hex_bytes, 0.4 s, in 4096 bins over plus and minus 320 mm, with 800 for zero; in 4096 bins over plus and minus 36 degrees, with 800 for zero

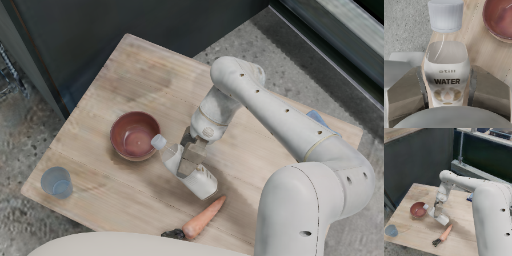R -26 1129 433, -47 75 -46, 0 53 85, 63. Camera 1272, 0 90 43, 100 0 0

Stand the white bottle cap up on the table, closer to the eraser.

747867710730BE0524D2C
